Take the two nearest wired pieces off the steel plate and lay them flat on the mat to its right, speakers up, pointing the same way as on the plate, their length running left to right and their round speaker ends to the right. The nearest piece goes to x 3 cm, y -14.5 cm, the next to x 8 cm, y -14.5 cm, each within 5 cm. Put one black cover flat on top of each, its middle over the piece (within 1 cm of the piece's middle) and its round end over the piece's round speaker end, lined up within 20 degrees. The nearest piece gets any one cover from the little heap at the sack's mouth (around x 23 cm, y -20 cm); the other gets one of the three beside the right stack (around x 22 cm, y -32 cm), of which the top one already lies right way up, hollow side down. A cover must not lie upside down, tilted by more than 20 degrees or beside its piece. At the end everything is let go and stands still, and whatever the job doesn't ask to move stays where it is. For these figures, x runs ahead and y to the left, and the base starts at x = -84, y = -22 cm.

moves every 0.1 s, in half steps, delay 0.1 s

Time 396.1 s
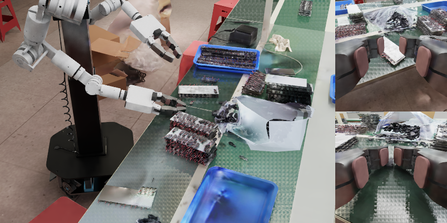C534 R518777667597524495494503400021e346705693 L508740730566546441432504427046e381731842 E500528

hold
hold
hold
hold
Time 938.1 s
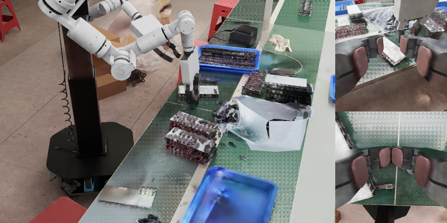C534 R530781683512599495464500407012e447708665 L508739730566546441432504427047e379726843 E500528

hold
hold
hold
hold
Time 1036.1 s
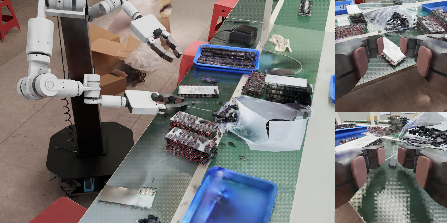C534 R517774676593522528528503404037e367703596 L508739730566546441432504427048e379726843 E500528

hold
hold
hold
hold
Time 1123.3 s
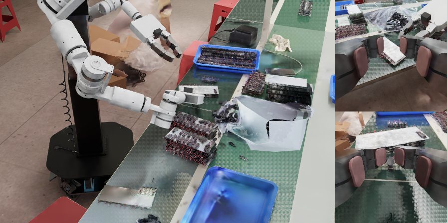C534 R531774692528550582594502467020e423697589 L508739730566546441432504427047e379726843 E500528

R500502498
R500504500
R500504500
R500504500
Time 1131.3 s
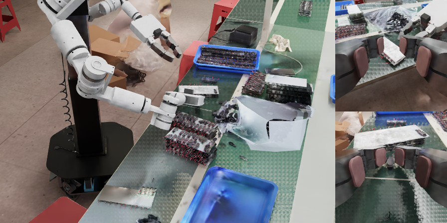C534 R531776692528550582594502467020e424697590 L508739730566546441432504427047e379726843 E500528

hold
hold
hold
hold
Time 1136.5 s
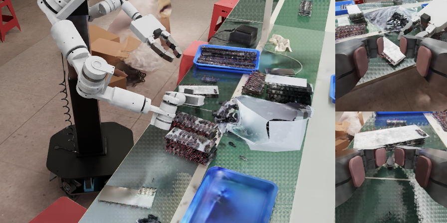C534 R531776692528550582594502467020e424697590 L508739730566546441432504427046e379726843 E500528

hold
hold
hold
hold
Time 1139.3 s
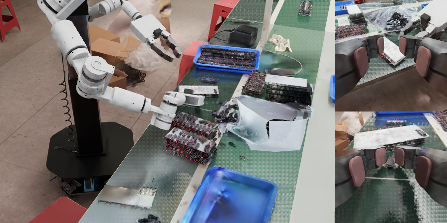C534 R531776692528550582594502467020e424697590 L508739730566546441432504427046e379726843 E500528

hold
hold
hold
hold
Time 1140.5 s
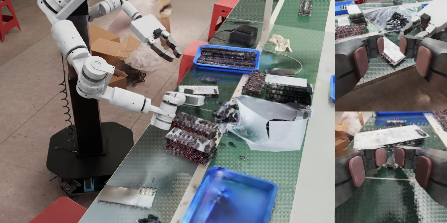C534 R531776692528550582594502467020e424697590 L508739730566546441432504427047e379726843 E500528

hold
hold
hold
hold
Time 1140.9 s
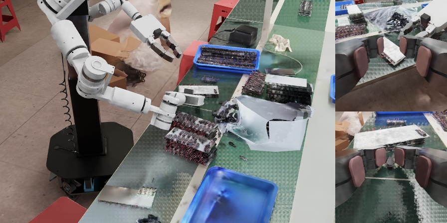C534 R531776692528550582594502467020e424697590 L508739730566546441432504427047e379726843 E500528

hold
hold
hold
hold
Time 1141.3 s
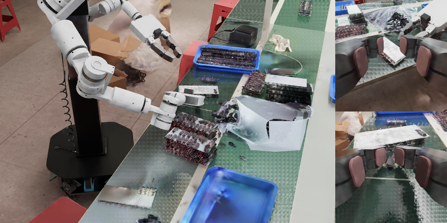C534 R531776692528550582594502467020e424697590 L508739730566546441432504427047e379726843 E500528

hold
hold
hold
hold
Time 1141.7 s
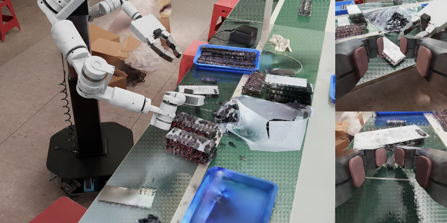C534 R531776692528550582594502467020e424697590 L508739730566546441432504427048e379726843 E500528

R498500500500498500500
R496500501500494500500
R496500501
R500500500
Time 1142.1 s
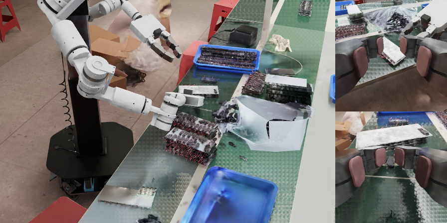C534 R530776692526550583595502469020e425697590 L508739730566546441432504427048e379726843 E500528

R498504500
R498504500
R500504500
R500504500e504508513
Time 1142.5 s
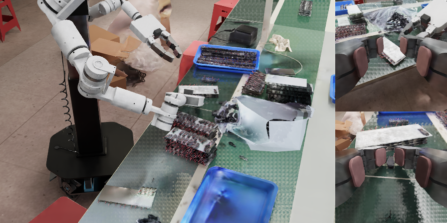C534 R530776692526550583595502469020e425698591 L508739730566546441432504427048e379726843 E500528

R500504500e502508512
hold
hold
hold
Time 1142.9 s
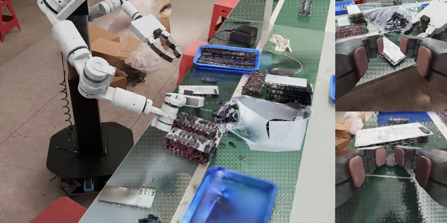C534 R530777692526550583595502469020e425699592 L508739730566546441432504427048e379726843 E500528

hold
hold
hold
hold
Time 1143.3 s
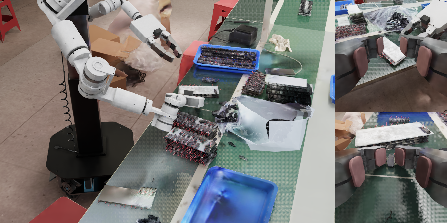C534 R530777692526550583595502469020e425699592 L508739730566546441432504427047e379726843 E500528

hold
hold
hold
hold
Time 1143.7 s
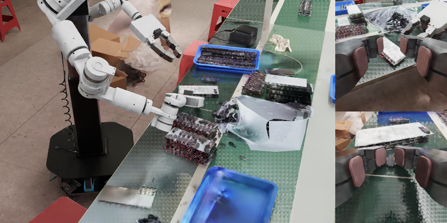C534 R530777692526550583595502469020e425699592 L508739730566546441432504427047e379726843 E500528

hold
hold
hold
hold
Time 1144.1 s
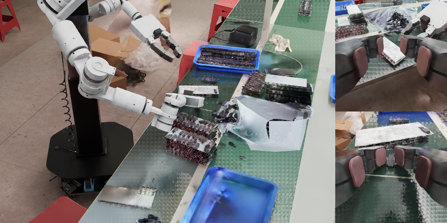C534 R530777692526550583595502469020e425699592 L508739730566546441432504427047e379726843 E500528

hold
hold
hold
hold
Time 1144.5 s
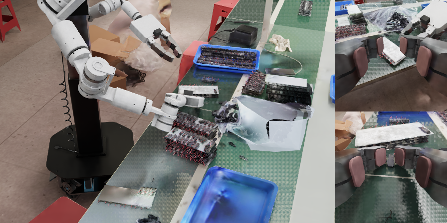C534 R530777692526550583595502469020e425699592 L508739730566546441432504427046e379726843 E500528

hold
hold
hold
hold
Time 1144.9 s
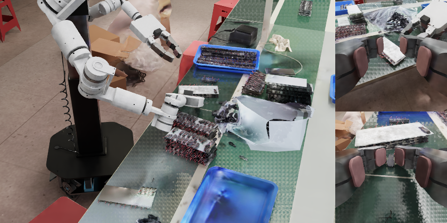C534 R530777692526550583595502469020e425699592 L508739730566546441432504427046e379726843 E500528

hold
hold
hold
hold
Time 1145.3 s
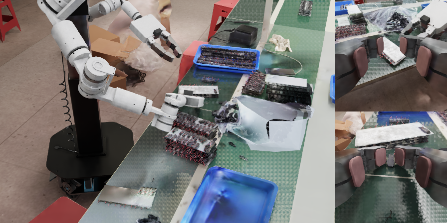C534 R530777692526550583595502469020e425699592 L508739730566546441432504427046e379726843 E500528

hold
hold
hold
hold
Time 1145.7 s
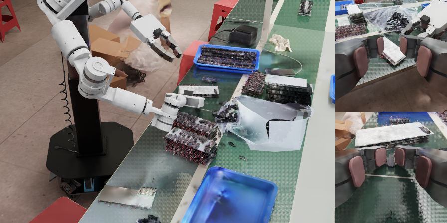C534 R530777692526550583595502469020e425699592 L508739730566546441432504427046e379726843 E500528

hold
hold
hold
hold
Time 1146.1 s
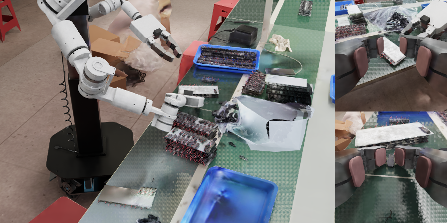C534 R530777692526550583595502469020e425699592 L508739730566546441432504427045e379726843 E500528

hold
hold
hold
hold
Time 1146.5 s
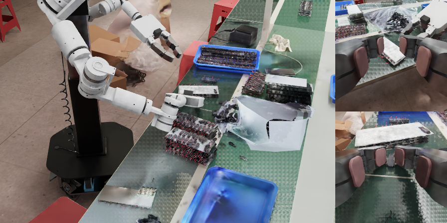C534 R530777692526550583595502469020e425699592 L508739730566546441432504427045e379726843 E500528

hold
hold
hold
hold
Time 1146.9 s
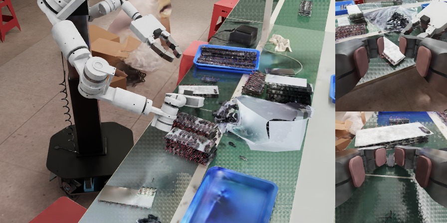C534 R530777692526550583595502469020e425699592 L508739730566546441432504427045e379726843 E500528

hold
hold
hold
hold
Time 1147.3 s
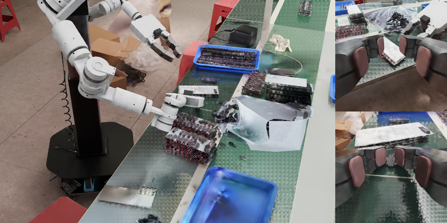C534 R530777692526550583595502469020e425699592 L508739730566546441432504427045e379726843 E500528

hold
hold
hold
hold
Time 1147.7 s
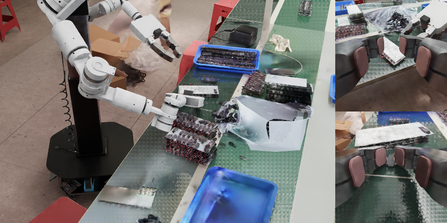C534 R530777692526550583595502469020e425699592 L508739730566546441432504427045e379726843 E500528

hold
hold
hold
hold
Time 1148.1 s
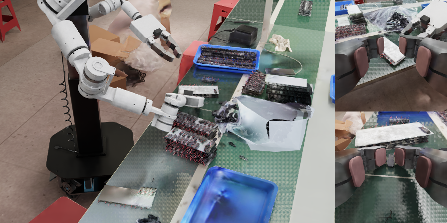C534 R530777692526550583595502469020e425699592 L508739730566546441432504427046e379726843 E500528

hold
hold
hold
hold
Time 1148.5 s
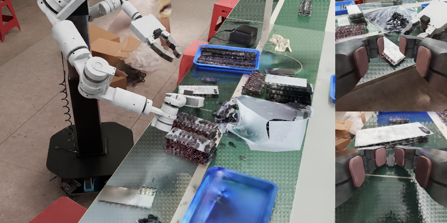C534 R530777692526550583595502469020e425699592 L508739730566546441432504427046e379726843 E500528

hold
hold
hold
hold
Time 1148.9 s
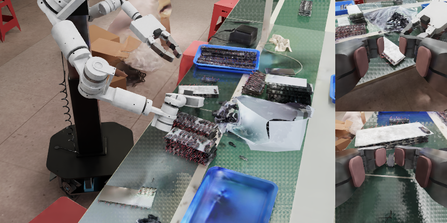C534 R530777692526550583595502469020e425699592 L508739730566546441432504427046e379726843 E500528

hold
hold
hold
hold
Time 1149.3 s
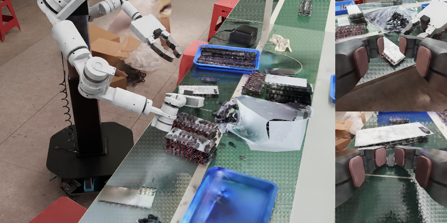C534 R530777692526550583595502469020e425699592 L508739730566546441432504427046e379726843 E500528

hold
hold
hold
hold
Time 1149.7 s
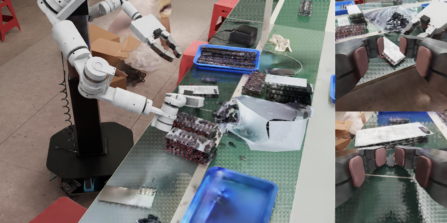C534 R530777692526550583595502469020e425699592 L508739730566546441432504427047e379726843 E500528

hold
hold
hold
hold
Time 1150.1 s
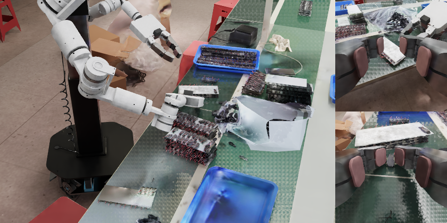C534 R530777692526550583595502469020e425699592 L508739730566546441432504427047e379726843 E500528

hold
hold
hold
hold
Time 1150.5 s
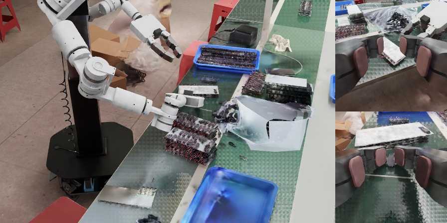C534 R530777692526550583595502469020e425699592 L508739730566546441432504427047e379726843 E500528

hold
hold
hold
hold
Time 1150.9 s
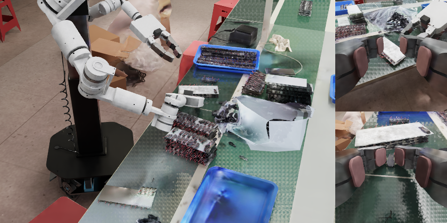C534 R530777692526550583595502469020e425699592 L508739730566546441432504427048e379726843 E500528

hold
hold
hold
hold
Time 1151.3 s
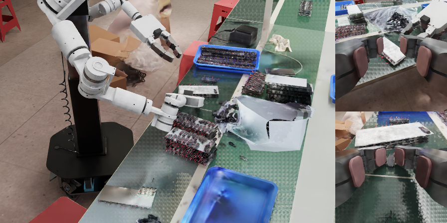C534 R530777692526550583595502469020e425699592 L508739730566546441432504427048e379726843 E500528

hold
hold
hold
hold
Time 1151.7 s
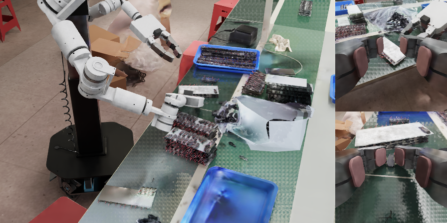C534 R530777692526550583595502469020e425699592 L508739730566546441432504427048e379726843 E500528

hold
hold
hold
R500500500500498500519
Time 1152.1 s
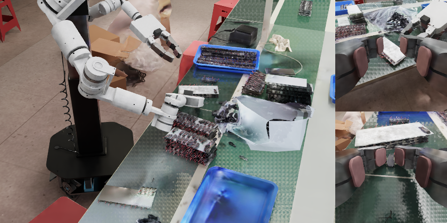C534 R530777692526550583595502469020e425699592 L508739730566546441432504427048e379726843 E500528

R500498500500498500519
R500486500500500500510
R498476498
R499486496
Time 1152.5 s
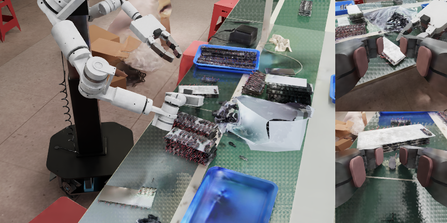C534 R529776693525550583595503470043e425698592 L508739730566546441432504427047e379726843 E500528

R500496498
hold
hold
hold
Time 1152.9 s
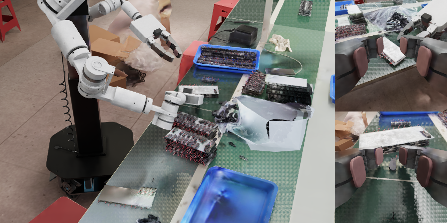C534 R529775692525550583595502470043e425698591 L508739730566546441432504427047e379726843 E500528

hold
hold
hold
hold
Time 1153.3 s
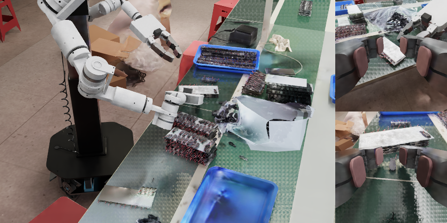C534 R529775692525550583595502470043e425698591 L508739730566546441432504427047e379726843 E500528

hold
hold
hold
hold
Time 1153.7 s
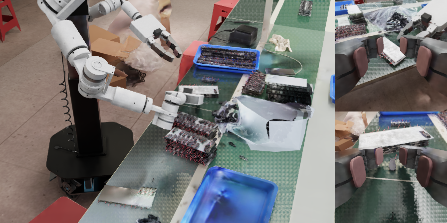C534 R529775692525550583595502470043e425698591 L508739730566546441432504427046e379726843 E500528

hold
hold
hold
hold
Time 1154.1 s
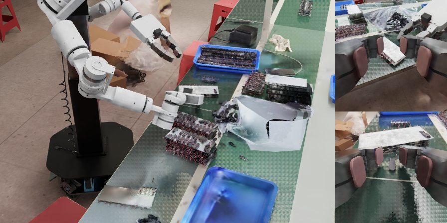C534 R529775692525550583595502470043e425698591 L508739730566546441432504427047e379726843 E500528

hold
hold
hold
hold
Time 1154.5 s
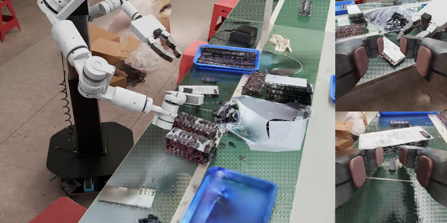C534 R529775692525550583595502470043e425698591 L508739730566546441432504427046e379726843 E500528

hold
hold
hold
hold
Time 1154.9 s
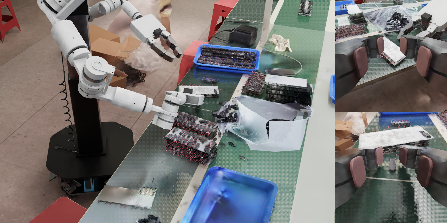C534 R529775692525550583595502470043e425698591 L508739730566546441432504427046e379726843 E500528

hold
hold
hold
hold
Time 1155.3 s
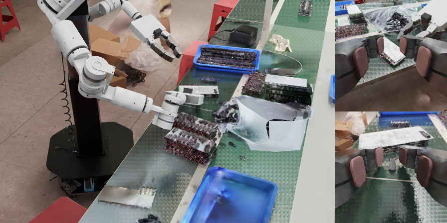C534 R529775692525550583595502470043e425698591 L508739730566546441432504427045e379726843 E500528

hold
hold
hold
hold
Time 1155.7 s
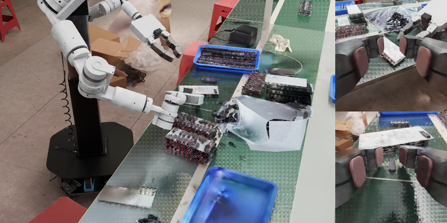C534 R529775692525550583595502470043e425698591 L508739730566546441432504427045e379726843 E500528

hold
hold
hold
hold
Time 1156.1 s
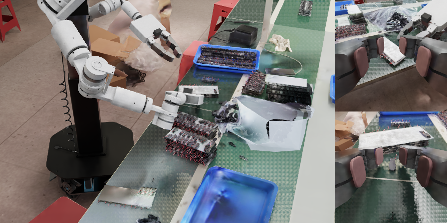C534 R529775692525550583595502470043e425698591 L508739730566546441432504427045e379726843 E500528

hold
hold
hold
hold
